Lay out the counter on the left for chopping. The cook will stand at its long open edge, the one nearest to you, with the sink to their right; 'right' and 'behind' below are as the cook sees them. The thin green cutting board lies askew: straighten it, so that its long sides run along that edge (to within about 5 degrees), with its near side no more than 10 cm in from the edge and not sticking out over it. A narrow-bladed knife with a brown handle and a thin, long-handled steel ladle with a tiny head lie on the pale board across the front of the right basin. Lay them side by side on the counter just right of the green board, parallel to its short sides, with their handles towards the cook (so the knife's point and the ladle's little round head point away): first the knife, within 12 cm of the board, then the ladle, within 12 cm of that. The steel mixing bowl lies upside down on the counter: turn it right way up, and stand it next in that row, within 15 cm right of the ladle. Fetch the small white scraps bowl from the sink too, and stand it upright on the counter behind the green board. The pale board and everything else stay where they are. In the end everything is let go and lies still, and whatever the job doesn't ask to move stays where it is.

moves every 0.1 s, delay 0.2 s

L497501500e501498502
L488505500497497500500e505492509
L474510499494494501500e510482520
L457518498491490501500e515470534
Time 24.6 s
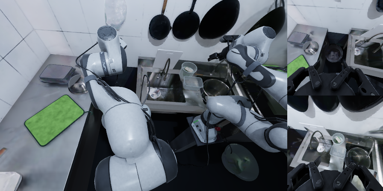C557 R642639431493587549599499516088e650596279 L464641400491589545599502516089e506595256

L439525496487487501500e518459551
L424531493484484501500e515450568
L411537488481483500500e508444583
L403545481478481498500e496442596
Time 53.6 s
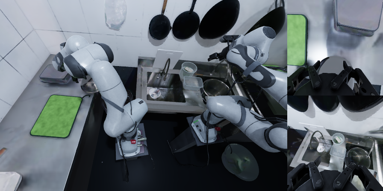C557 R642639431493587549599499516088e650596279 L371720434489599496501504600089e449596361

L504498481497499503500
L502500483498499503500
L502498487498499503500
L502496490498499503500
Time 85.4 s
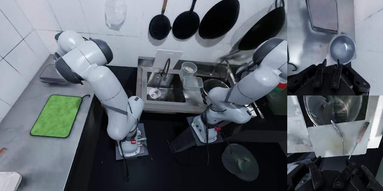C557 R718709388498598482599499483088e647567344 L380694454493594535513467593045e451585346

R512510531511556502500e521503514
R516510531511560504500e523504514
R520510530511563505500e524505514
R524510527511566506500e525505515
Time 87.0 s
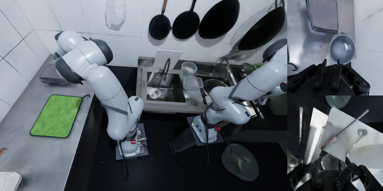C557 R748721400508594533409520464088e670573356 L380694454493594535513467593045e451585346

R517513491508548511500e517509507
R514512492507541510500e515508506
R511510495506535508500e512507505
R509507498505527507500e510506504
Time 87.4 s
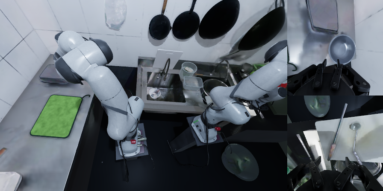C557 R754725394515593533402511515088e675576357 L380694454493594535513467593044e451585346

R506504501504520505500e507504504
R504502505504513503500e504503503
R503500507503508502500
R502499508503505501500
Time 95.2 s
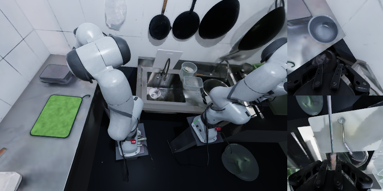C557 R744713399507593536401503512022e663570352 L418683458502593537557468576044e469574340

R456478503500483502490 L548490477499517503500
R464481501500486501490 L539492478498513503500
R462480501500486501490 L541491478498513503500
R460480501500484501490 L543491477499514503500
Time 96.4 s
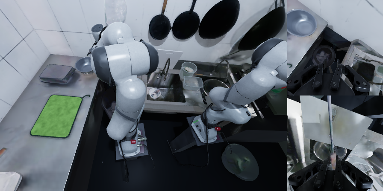C557 R719701407489592537404500471022e643567342 L453675452509593534586475544044e494568330

R457484495499483501490 L546493473500516503500
R464486494499486501490 L537494476500513502500
R464486494499486500490 L538493475500513502500
R462486494498485500490 L539493474500514502500
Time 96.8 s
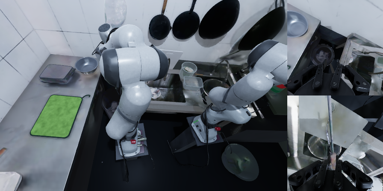C557 R710698409483592536409500458022e637567339 L465674449511594533592478531044e501568325

R458485494498483500490 L544493472500515502500
R464487493498486500490 L535494475500512501500
R464487491498486500490 L536494474501513501500
R463488490498485500490 L538494473501514501500
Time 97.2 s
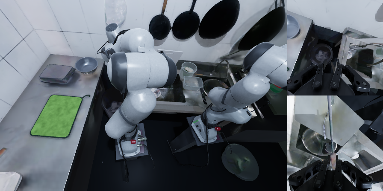C557 R703695410479592534415500447022e632568336 L475672446512594531596481520044e507568321

R459488490498483500490 L543495471501515501500
R466490490498487500490 L535496475501512501500
R465490490498486499490 L535495474501512501500
R464489489498485499490 L537495472501514501500
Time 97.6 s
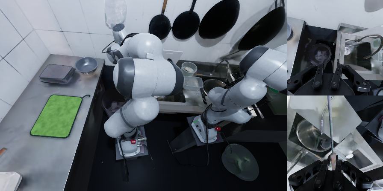C557 R693692412473591530425500434022e627569332 L488670441514595529599484506044e512569314

R460489489498483500490e468512482 L542495470501515501500
R467491488497487499490e471511485 L533496474501512501500
R467491488497487499490 L534496473501512501500
R465491488498486499490 L536497472500513501500
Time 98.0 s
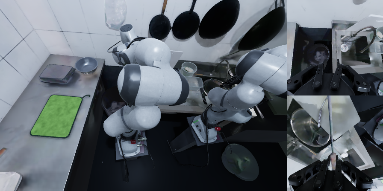C557 R684689413469591527435500424022e622570328 L499669437515595527599487493044e516571307

R461490488498484500490 L541497470500515500500
R469492487498487499490 L533498474501512500500
R468493487498487499490 L533498473501512500500
R467493486497486499490 L535498471501513500500
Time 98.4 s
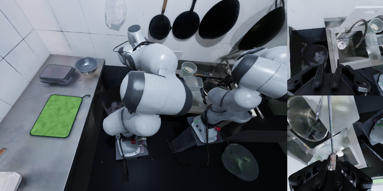C557 R674686413465591522446500416022e618572325 L510667432515596525597489480044e518573301

R463492486497484499490 L540498469500515500500
R470494486497487499490 L532499473500512500500
R470494485497487498490 L533499472500512500500
R468494485497486499490e480514482 L534500471500513501500
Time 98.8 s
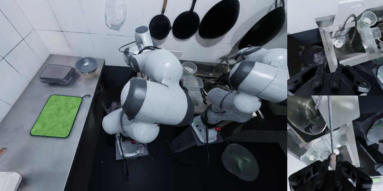C557 R665684414462591518459500409022e616574321 L521666426516596523594491468044e519574295

R464494484497484499490e480514481 L540501469500515501500
R472495485498488499490 L532501473501512500500
R470494487499488499490 L532501472501512500500
R468493488499487499490 L533501470500513500500
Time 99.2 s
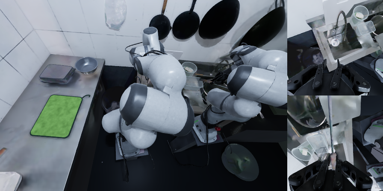C557 R656682413460591511473500404022e614576317 L532665421517596521590494457044e518576289

R463493488499485500490 L538502468500514501500
R470494488498488499490 L530502473500512500500
R470494488498488499490 L531502472500512500500
R468493488498487500490 L533501471500513500500
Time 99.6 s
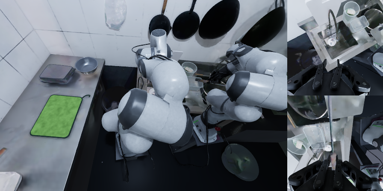C557 R647680412459591506486500401022e613578313 L542665415517597519584496446044e517577285

R464492488498486500490 L538501468499514500500
R472493490498489500490 L531501473499511500500
R471493490498488499490 L532500473499512500500
R470493489498487500490e493508490 L534500472499512500500
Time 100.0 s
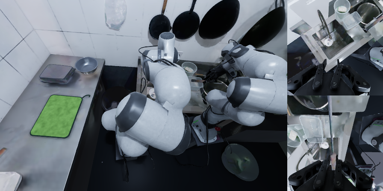C557 R637679412458591500500501400022e614579309 L552665408516597517577498437044e515578281

R465492488498485500490e494508490 L539500469499514500500
R473493489498488499490 L531500474499512500500
R473493489498488499490 L532500473499512500500
R471493489498487499490 L533500472498513500500
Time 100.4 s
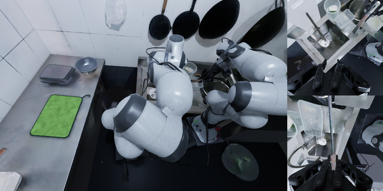C557 R627677411458591495514501401022e615580307 L562665402516597516570500428044e514579279

R466493488498485499490 L538500469498514500500
R474494489498488499490 L531500474498512500500
R470494488498487499490 L520501482498508499500
R468495488498486500490 L508502489497504499500
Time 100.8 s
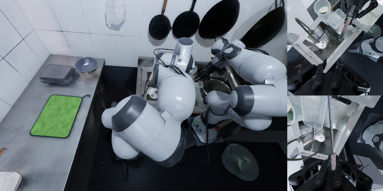C557 R618676410459591490528502404022e616580305 L572664395516598515561502421044e512579277

R467495488497485500490 L502503494497502499500
R476496490497489499490 L501503494497502499500
R480497491496491499490 L501503495497502498500
R483497492496492499490 L501503495497502498500
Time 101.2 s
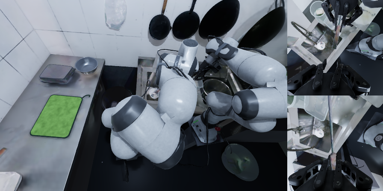C557 R607674408461591485541503409022e618580304 L575664393516598515558503419044e512580276

R484498492496492500490 L501503495497502498500
R486498492496493500490 L501503495497502499500
R488498492496494500490 L501503495497502499500
R491499493496495499490 L501502495497502498500
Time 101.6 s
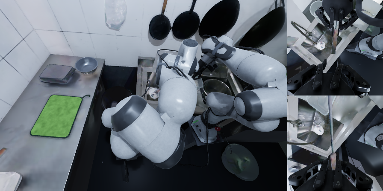C557 R601674408463591482549503413022e619579304 L575664393516598514558503418044e512580277

R492499493496496499490 L501501496498501498500
R493499493496496499490 L501501496498501498500
R493498493496496499490 L501501496498501498500
R495499493497497499490 L501501496498501498500
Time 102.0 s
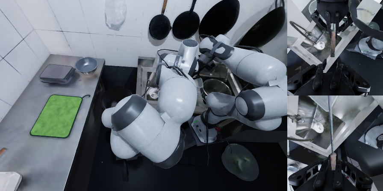C557 R598673407464591480554503416022e620579305 L575665392516598514557502418044e512579277

R498499493497498499490 L501501496
R500499493497499499490 L501501496498501498500
R502500494496500499490 L500501497
R503500494496500499490
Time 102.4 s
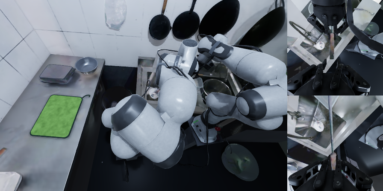C557 R595673407464591479556503418022e620578306 L576665392516598513557502418044e512579277

R503500494496500499490 L498500500
R503500494496500499490 L498500500
R503500494497500499490 L498501501
R503499494497500499490e492502501 L498501500
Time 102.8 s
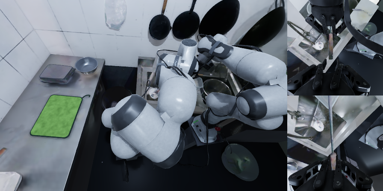C557 R595673407464591479557503418022e621578306 L576665391518598512556500417044e512579277

R503499494497500499490 L498501501
R504499494497501498490 L498501501
R505500494497501498490 L498501501
R505499494497501498490 L498501501
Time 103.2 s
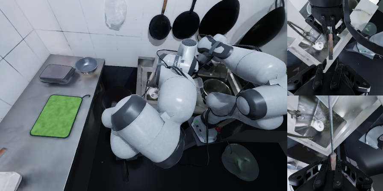C557 R595673407464591478557503418022e620578306 L576665391518598512556500417044e512579277

R506499495497501498490 L498501501
R506499495497501498490 L498501500
R506499495497501498490
R506499495497501498490
R506499495497501498490
R506499496497501498490
R505500497
R504500498
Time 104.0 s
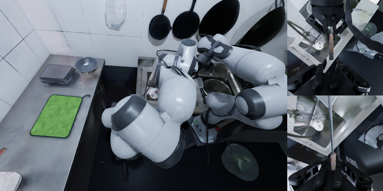C557 R595673406464590477557502418022e620578306 L576665391518598511556500417044e512579277

R503500498
R503500498
R503500498
R503500498
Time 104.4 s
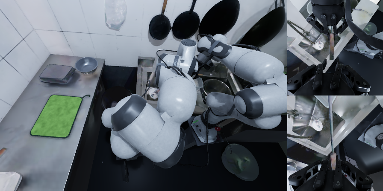C557 R595673406464590476557501418022e619578307 L576665391518598512557500417044e512579277

R503500499
R503500499
R503500499
R503500499
R503500499
R502500499
hold
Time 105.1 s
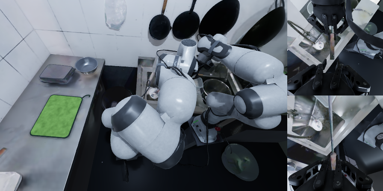C557 R595673406464590476557500418022e619578307 L575665391517598512557500418044e512580277

hold
hold
hold
hold
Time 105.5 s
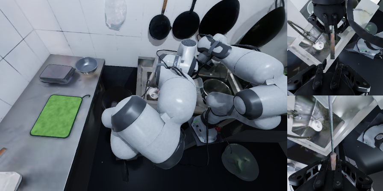C557 R596673405465591476557500418022e619578306 L575665391517598512557500418044e512580276

hold
L507506505
L513511509
L516514512
L517517514
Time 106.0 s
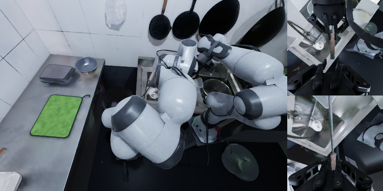C557 R596673405466591476557500418022e618579306 L576665391517598512556500417044e512580277

L516515513
L515513512
L514510511
L513506509
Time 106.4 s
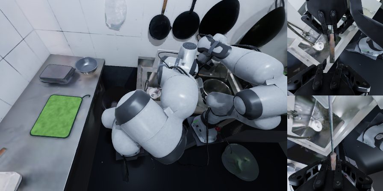C557 R596673405466591476557500418022e618579306 L578670393516598512556501417044e513578280

L511506507
L510507507
L509508506
L508509506
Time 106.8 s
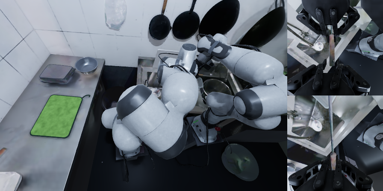C557 R596673405466591476557500418022e618579306 L579672394517598512555501417044e514577283

L507507505
L506506505
L505504505
L505503505
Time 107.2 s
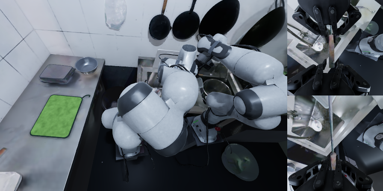C557 R596673405466591476557500418022e618579306 L580674394517598511555500416044e514576285

L505503505
L505503505
L505503505
L505503505
L505503505
L504502504
L503501502
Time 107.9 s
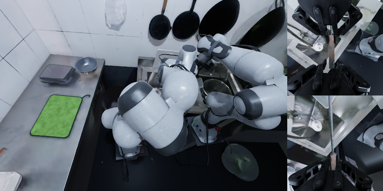C557 R596673405466591476557500418022e618579306 L580674395517598512555500417044e514576285

L503499502
L502498501
L502498501
L502498501
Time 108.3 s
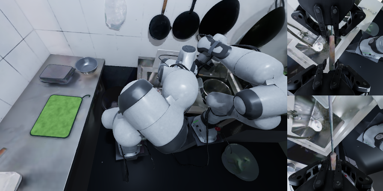C557 R596673405466591476557500418022e618579306 L581675395517598512557500418044e515576286

L502498501
L502498501
L502498501
L502498501
L502498501
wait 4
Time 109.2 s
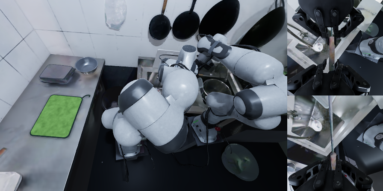C557 R596673405466591476557500418022e618579306 L581675396518598512557500418044e515576287

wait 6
L499500499500500501460
L499500499500500501460
L499500499500500500460
L499500499500500500469
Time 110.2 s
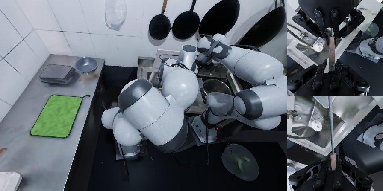C557 R596673405466591476557500418022e619579306 L581675396517598512557500418037e515576287

L499500500500500500478
L499500500500500500478
L499500500500500500478
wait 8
R500500500500500500525
R500500500500500500525
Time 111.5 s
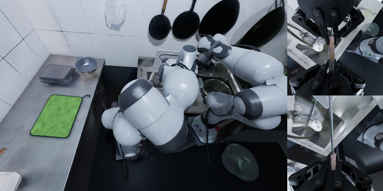C557 R596673405466591476557500418022e619579306 L581675396517598512557500418022e515576287

R500500500500500500524
R500500500500500500515
R500500500500500500506
hold
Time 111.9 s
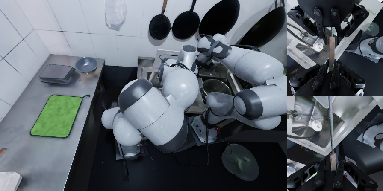C557 R596673405466591476557500418043e619579306 L581675396517598512557500418022e515576287

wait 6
R505486504 L487498493500499500490
R510472507 L473498487
R514460509 L461498480500497500490
R512463507 L465498480
